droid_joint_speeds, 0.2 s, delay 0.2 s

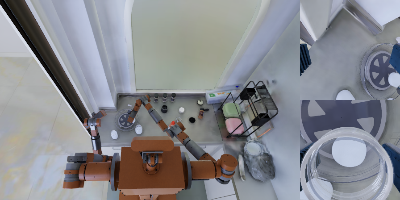R joints 157 -119 -111 -27 17 85 -31, 518 135 73, 10 23 -97, 92 -39 0, 67. L joints -104 -98 98 -136 11 116 -38, 467 385 167, 56 -1 -83, 51 -79 35, 88. Camera -171 28 1332, 57 -3 -82, -2 -100 3

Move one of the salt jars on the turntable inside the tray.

[-0.05, 0.04, -0.01, -0.25, -0.01, 0.21, 0.02, 0.21, 0.00, 0.00, 0.00, 0.00, 0.00, 0.00, 0.00, 0.00]
